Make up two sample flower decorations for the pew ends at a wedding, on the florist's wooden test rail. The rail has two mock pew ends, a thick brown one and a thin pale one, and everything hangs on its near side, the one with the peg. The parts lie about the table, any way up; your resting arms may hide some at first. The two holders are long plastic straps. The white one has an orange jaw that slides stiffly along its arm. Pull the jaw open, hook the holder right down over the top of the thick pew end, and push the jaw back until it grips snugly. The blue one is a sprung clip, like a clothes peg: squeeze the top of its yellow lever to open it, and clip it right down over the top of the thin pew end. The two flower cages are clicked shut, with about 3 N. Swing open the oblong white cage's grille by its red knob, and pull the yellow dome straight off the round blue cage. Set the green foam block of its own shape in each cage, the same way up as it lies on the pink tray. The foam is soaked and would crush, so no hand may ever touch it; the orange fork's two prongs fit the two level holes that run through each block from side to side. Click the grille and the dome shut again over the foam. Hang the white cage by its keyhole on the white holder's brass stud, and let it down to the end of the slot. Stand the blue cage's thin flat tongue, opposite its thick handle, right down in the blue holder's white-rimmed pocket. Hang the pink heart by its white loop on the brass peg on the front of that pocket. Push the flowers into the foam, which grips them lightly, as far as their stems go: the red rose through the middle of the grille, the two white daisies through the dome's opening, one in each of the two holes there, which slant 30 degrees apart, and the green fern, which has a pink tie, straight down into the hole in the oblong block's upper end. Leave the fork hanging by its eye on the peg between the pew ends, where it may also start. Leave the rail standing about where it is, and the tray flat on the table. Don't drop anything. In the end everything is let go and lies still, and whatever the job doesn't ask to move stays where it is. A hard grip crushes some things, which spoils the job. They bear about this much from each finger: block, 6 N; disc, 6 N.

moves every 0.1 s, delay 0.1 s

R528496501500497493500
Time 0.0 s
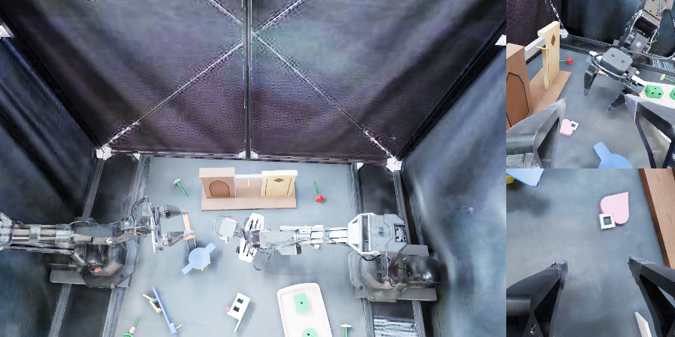C564 R491797333466590528531482593062 L453757333597513521523482404063

R555491503500493487500
R570484503498492485500
R573483503496492485500
R573484501494492486500
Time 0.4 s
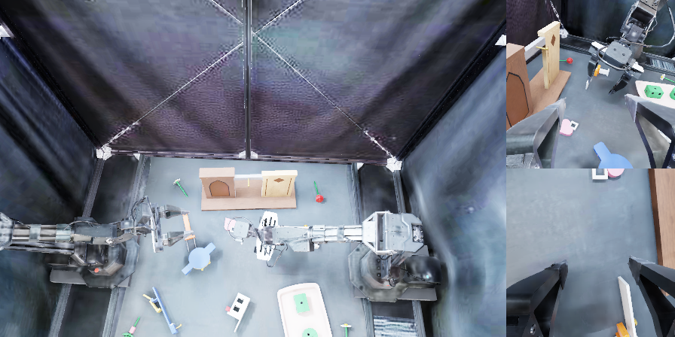C564 R509796333479595525519479596062 L453757333597513521523482404063

R573485500493493486500
R574487499491494488500
R574488498490495490500
R574488499489498492500
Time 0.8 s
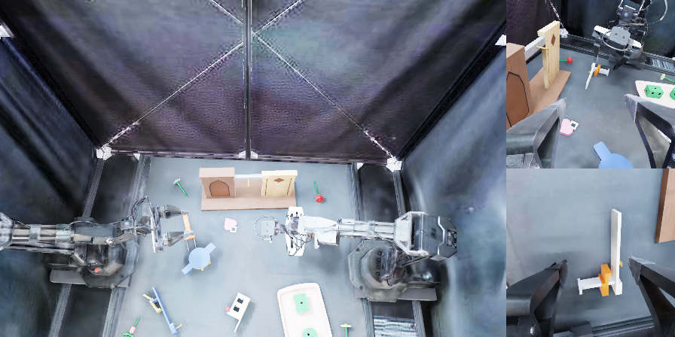C564 R536791333494599514505486599062 L453757333597513521523482404063

R573489499488500494500
R552502498491502497500
R531515497493502499500
R512514495496500500500
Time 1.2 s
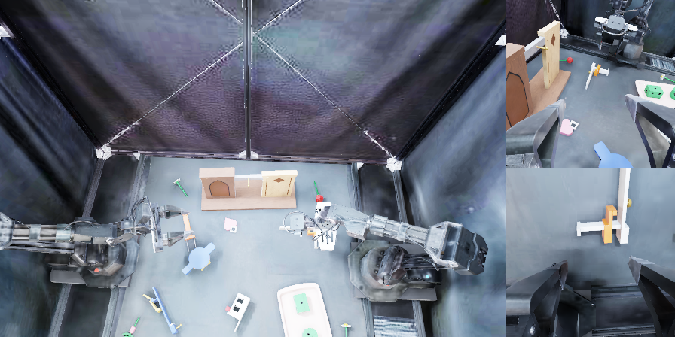C564 R558790333500600503504497600062 L453757333597513521523482404063

R504507497
R500503498
R499502499
R499501499
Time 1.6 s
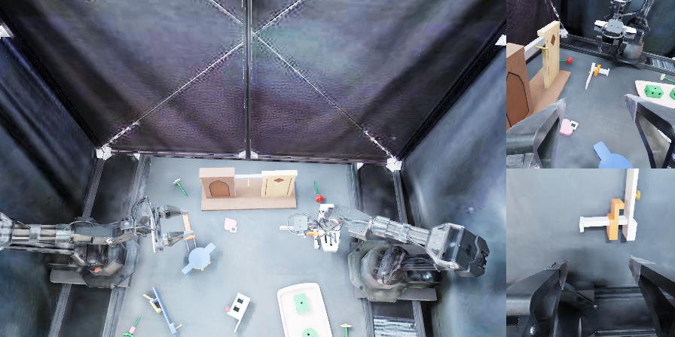C564 R560792332500600501504499600062 L453757333597513521523482404063

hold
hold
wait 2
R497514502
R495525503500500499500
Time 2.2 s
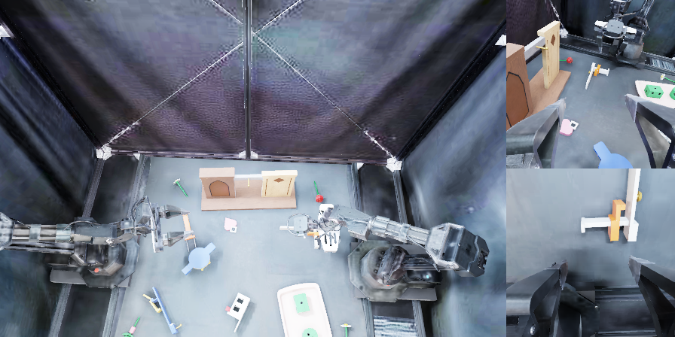C564 R560793332500600500504500600062 L453757333597513521523482404063

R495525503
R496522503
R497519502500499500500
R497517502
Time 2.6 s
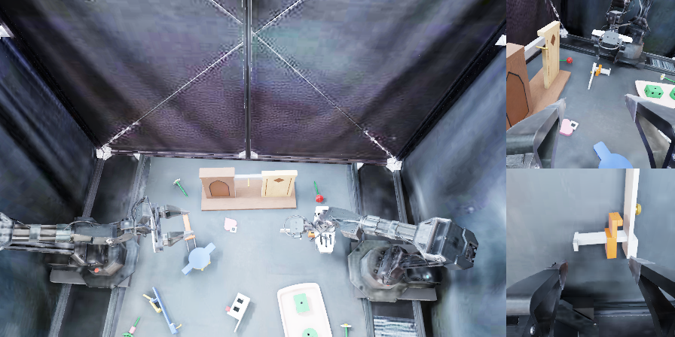C564 R558801333500600500504500600062 L453757333597513521523482404063

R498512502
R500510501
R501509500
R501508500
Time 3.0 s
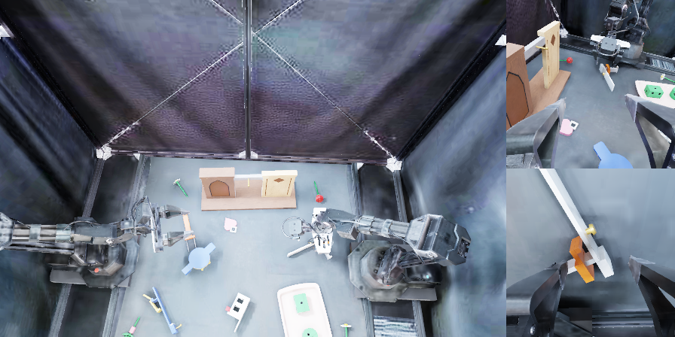C564 R558806333500600500503500600062 L453757333597513521523482404063

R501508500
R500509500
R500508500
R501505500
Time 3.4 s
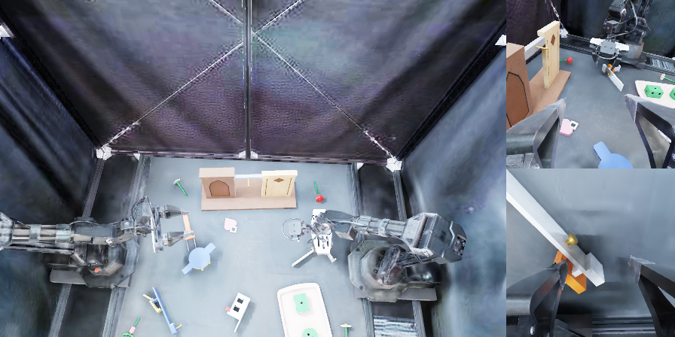C564 R558809333500600500503500600062 L453757333597513521523482404063

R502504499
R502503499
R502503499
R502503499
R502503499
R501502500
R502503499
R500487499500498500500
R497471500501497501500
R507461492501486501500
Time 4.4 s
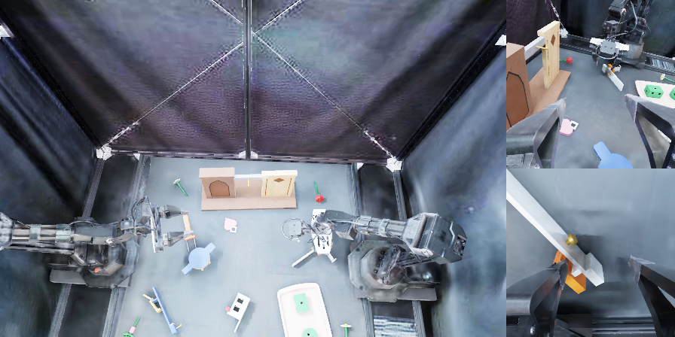C564 R558807333501600499502501600062 L453757333597513521523482404063

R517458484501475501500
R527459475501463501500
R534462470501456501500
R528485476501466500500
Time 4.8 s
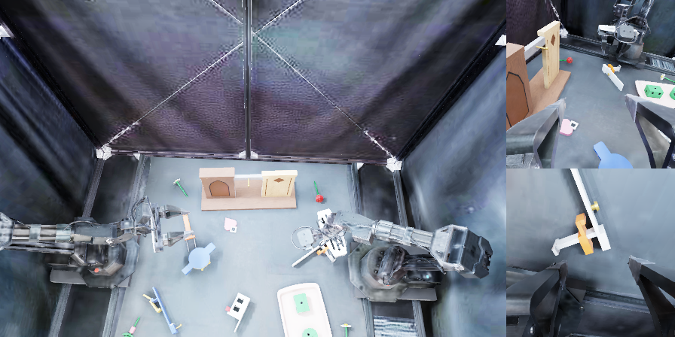C564 R563795329500600500476500597062 L453757333597513521523482404063

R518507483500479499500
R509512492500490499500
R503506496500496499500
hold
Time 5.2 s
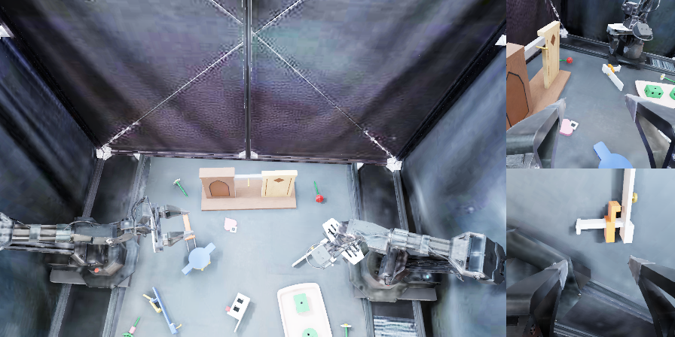C564 R570793322500600500446500584062 L453757333597513521523482404063

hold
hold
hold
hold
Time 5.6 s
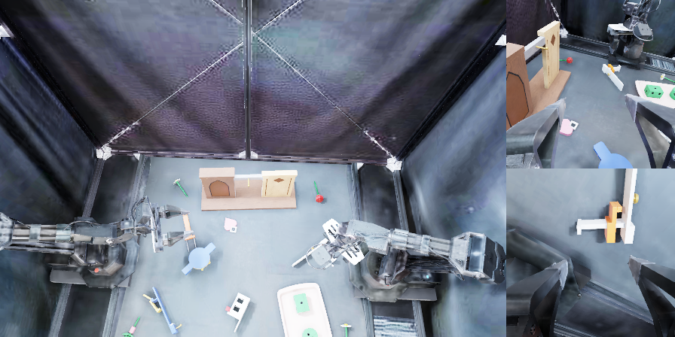C564 R570793321500600500445500584062 L453757333597513521523482404063

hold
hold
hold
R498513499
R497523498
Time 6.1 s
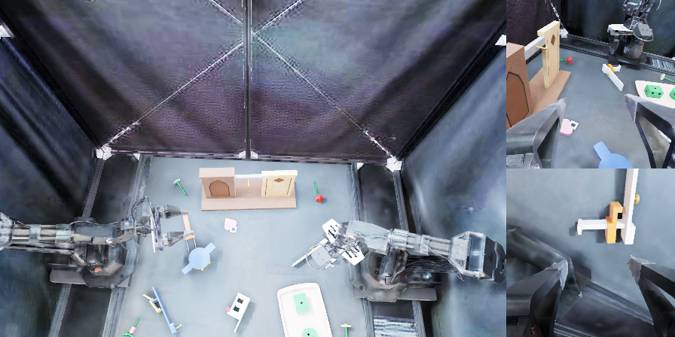C564 R569794321501600500445500584062 L453757333597513521523482404063

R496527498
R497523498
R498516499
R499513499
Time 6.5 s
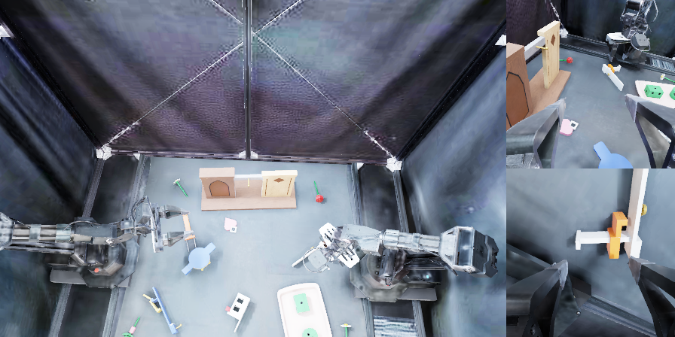C564 R568801321501600500445501583062 L453757333597513521523482404063

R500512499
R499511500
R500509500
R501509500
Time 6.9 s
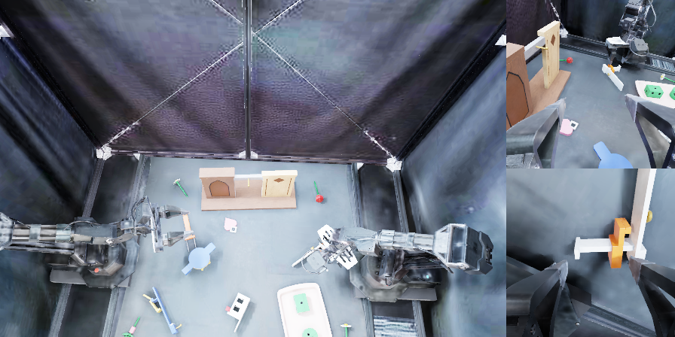C564 R568806320501600500445500583062 L453757333597513521523482404063

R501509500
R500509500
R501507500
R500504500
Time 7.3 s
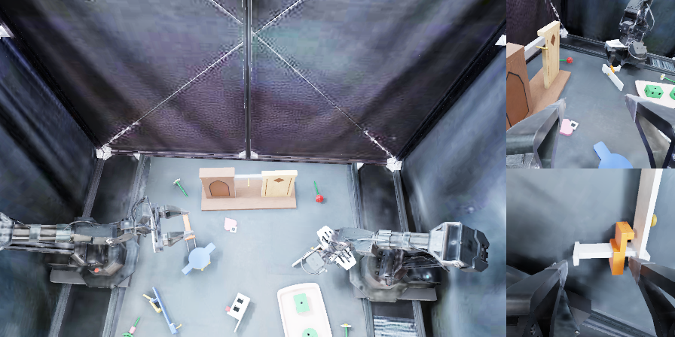C564 R568809320501600500445500583062 L453757333597513521523482404063

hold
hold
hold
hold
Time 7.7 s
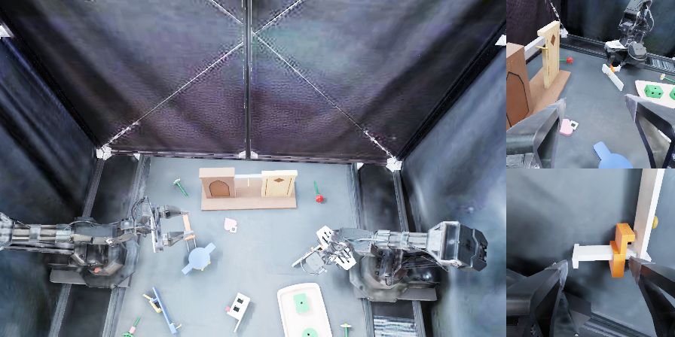C564 R568810320501600500445500583062 L453757333597513521523482404063

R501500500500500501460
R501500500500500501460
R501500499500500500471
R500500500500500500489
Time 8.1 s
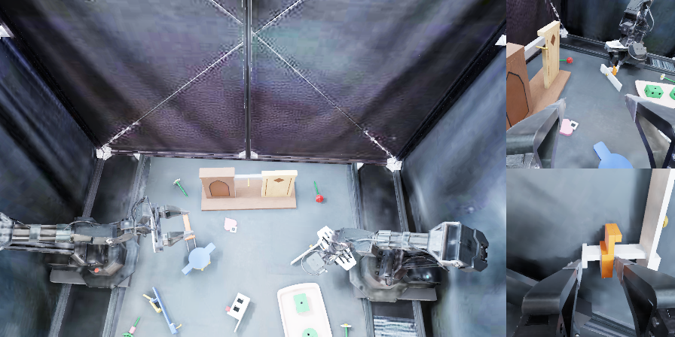C564 R568810320500600500445500583032 L453757333597513521523482404063

hold
hold
hold
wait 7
R500500501500500500511
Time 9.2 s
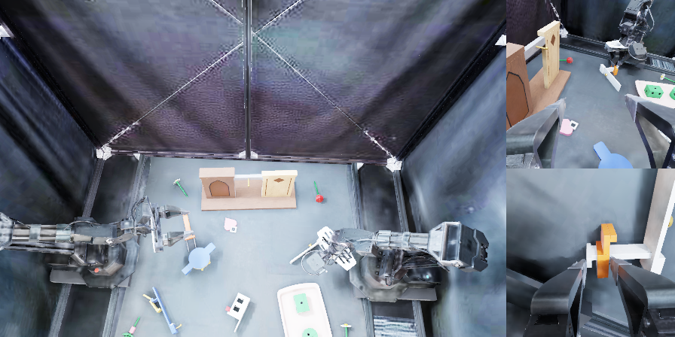C564 R568810320500600500445500583023 L453757333597513521523482404063

R500500501500500500511
R500500501500500500507
hold
hold
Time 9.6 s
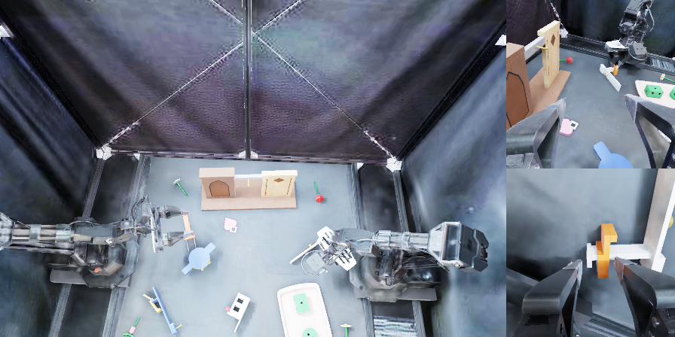C564 R568810320500600500445500583032 L453757333597513521523482404063

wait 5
R497482503499508501500
R494464507498516503500
R494467510496531503500
R495479512494541502500
R496489512493547500500
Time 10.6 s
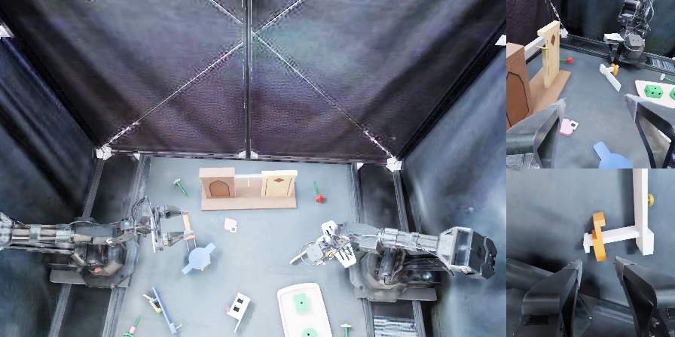C564 R569802322499600496467503594032 L453757333597513521523482404063

R495491513492548500500
R495491513492547500500
R495491514492547500500
R495490514492547500500
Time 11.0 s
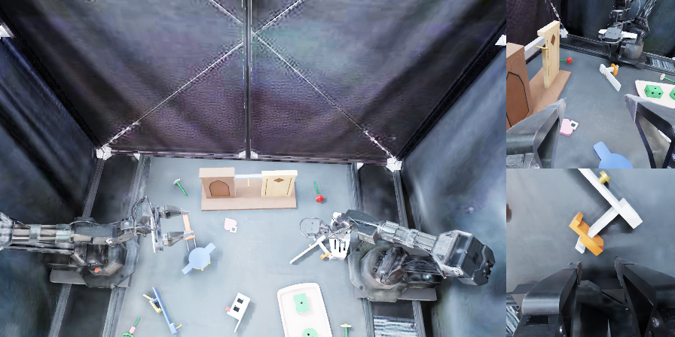C564 R570801325497599488526513596032 L453757333597513521523482404063

R495490514491547500500
R496491514490546499500
R496491515490546499500
R496491515489546499500
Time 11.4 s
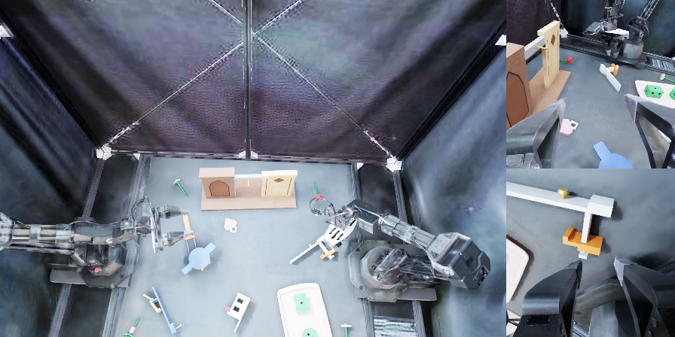C564 R570799328490597480575521562032 L453757333597513521523482404063

R496491515489545499500
R496490515489544499500
R496490515488544498500
R496490516487543498500
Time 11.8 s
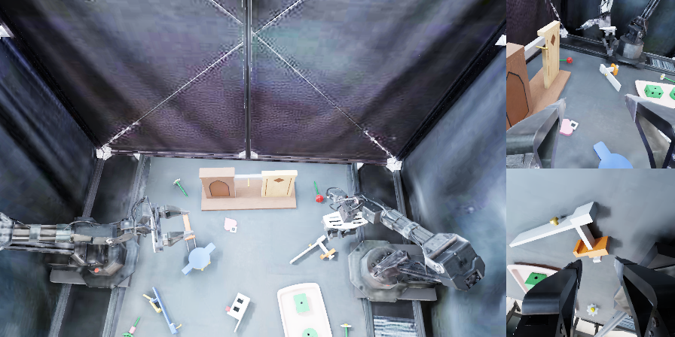C564 R570797330480594474597523508032 L453757333597513521523482404063

R497491516486543498500
R497491516486542498500
R497491516485542498500
R498491516484540498500
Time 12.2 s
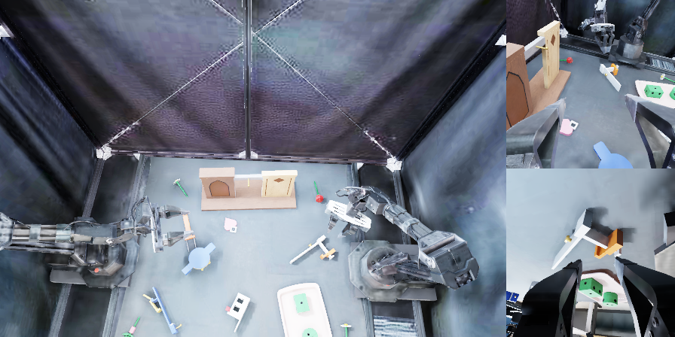C564 R570796333469590471587515453032 L453757333597513521523482404063

R498491516484540499500
R495502508488528499500
R492514500492517500500
R493513496496507500500
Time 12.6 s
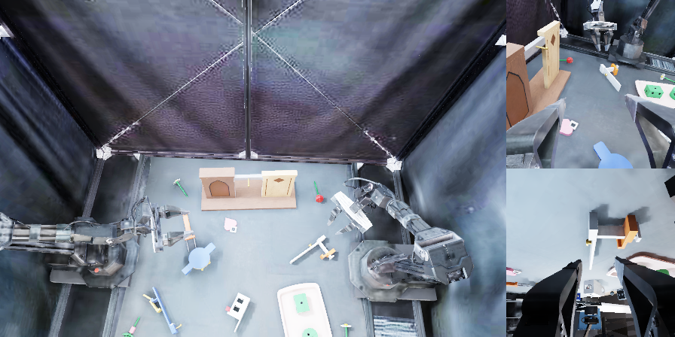C564 R569795336458586470559501419032 L453757333597513521523482404063

R496506497498503500500
R498500499
R499499499
hold
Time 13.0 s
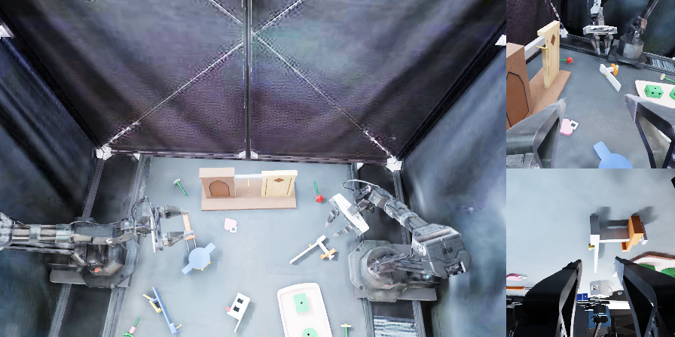C564 R567798336457585470555499417032 L453757333597513521523482404063

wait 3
R496511497
R492521495
R492526495
R495518496
R495515497
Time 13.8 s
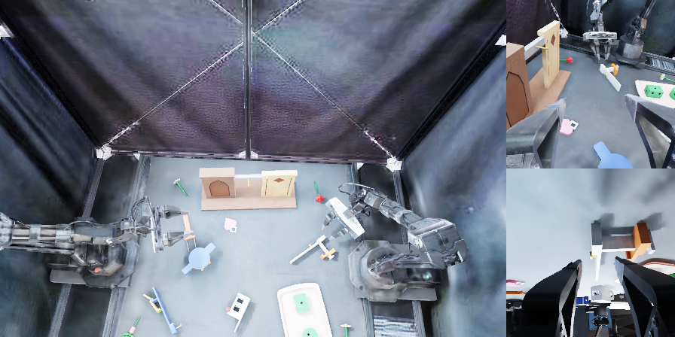C564 R565803335456585470555499417032 L453757333597513521523482404063

R495513497
R495513495
R497508496
R498507497
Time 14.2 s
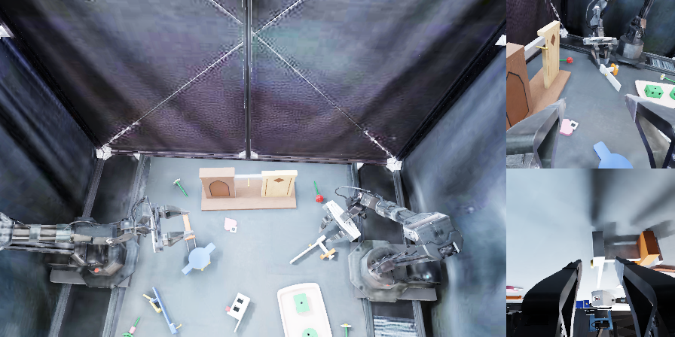C564 R563808333456585470555499416032 L453757333597513521523482404063

R498507498
R497508497
R497508496
R498508496
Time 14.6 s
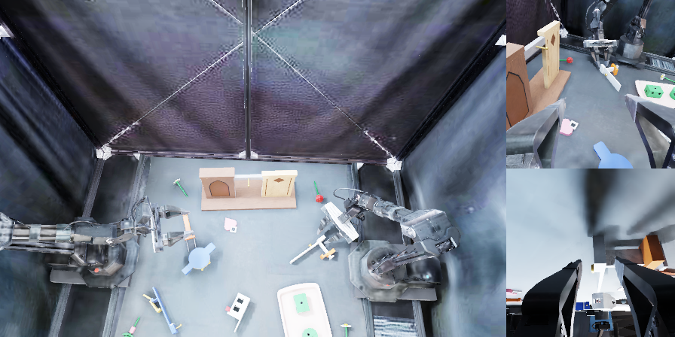C564 R562810333456585470555499416032 L453757333597513521523482404063

R499506497
R500504499
hold
hold
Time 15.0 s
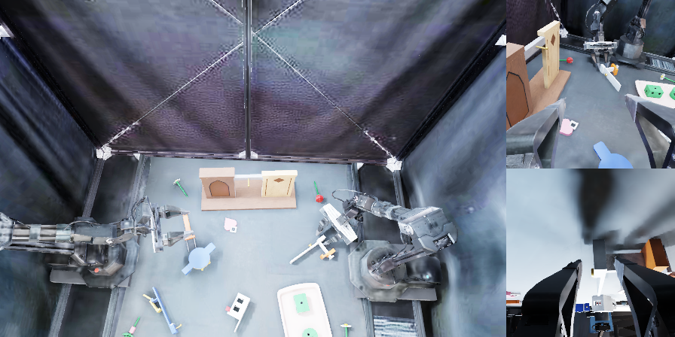C564 R561812332456585470555499416032 L453757333597513521523482404063

hold
hold
R501500499500500501468
R501500499500500501468
R501500500500500500482
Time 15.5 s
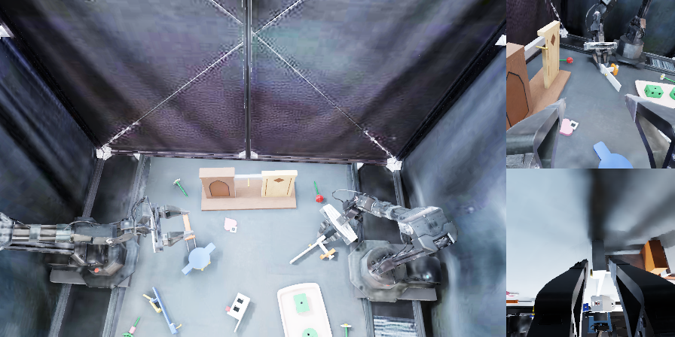C564 R561812332456585470556500417015 L453757333597513521523482404063

R500500500500500500490
R500500501500500500490
R500499501500500500490
R496472503504498502490
R493445507508496504490
R481431511519489511490
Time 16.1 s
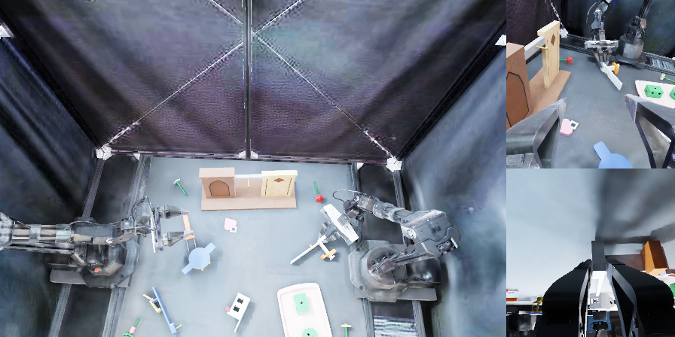C564 R561808332456585471556501417012 L453757333597513521523482404063

R473430512527482515490
R465434511531477517490
R460436513532474518490
R454443515531471517490
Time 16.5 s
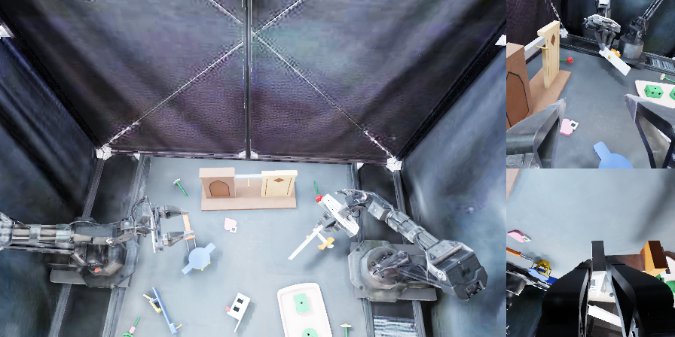C564 R553786335447584486569533436012 L453757333597513521523482404063

R450449517530468516490
R445455518531466515490
R442457519531466515490
R440458519532466514490
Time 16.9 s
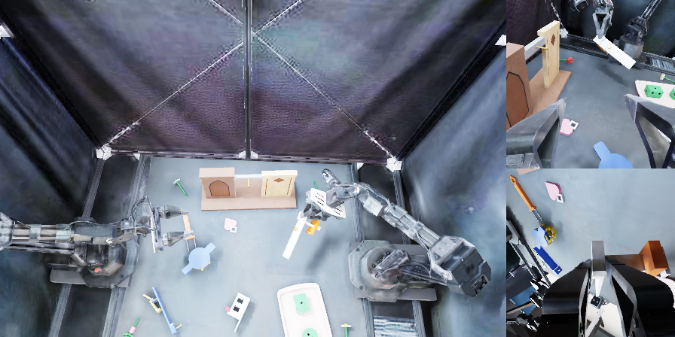C564 R538772342438578492578561485012 L453757333597513521523482404063

R440458519533467515490
R439457519534469515490
R439457519534470516490
R439455518535472516490
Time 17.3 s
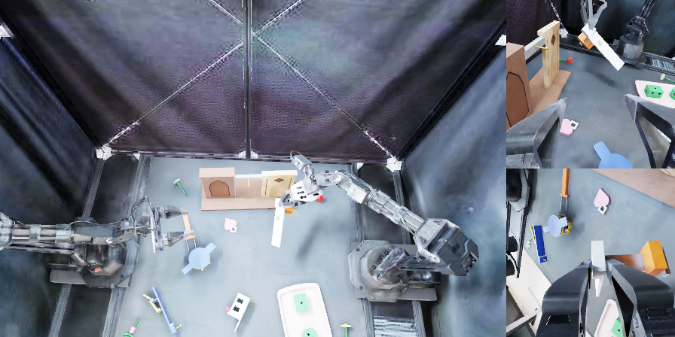C564 R519760349430571494563565543012 L453757333597513521523482404063

R440455517535473516490
R439453516536475516490
R440454516536476516490
R439458516535478515490
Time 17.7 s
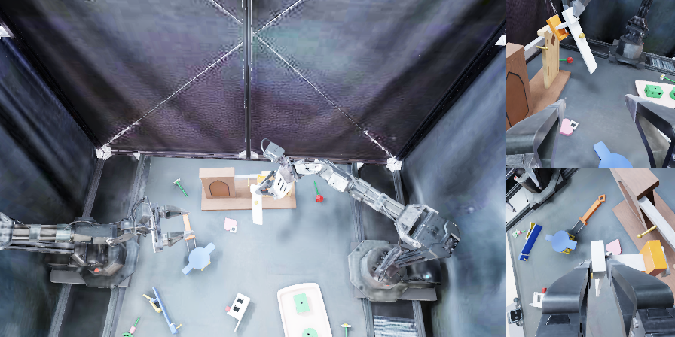C564 R500749357422562497532543584012 L453757333597513521523482404063

R439463516534480515490
R438482516528483511490
R436497517523485508490
R456511517513491505490
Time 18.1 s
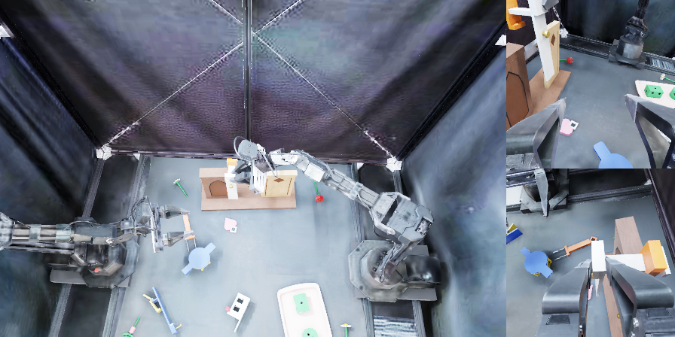C564 R479745365417555499505510599012 L453757333597513521523482404063

R477515515506496503490
R491503511503500503490
R495490507502501504490
R497483504502501505490
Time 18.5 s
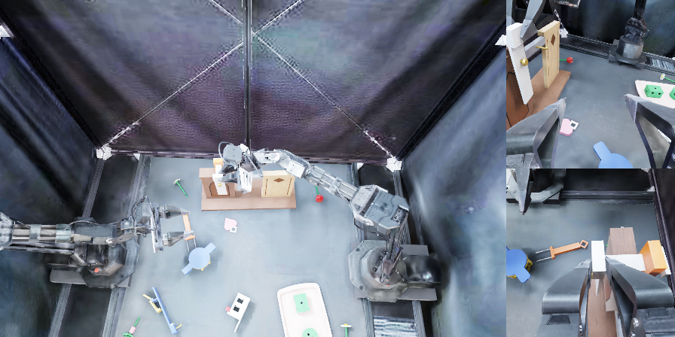C564 R471754369417556497498503600012 L453757333597513521523482404063

R498483504501501504490
R498483504501501504490
R498483503501501504490
R498485502501501503490
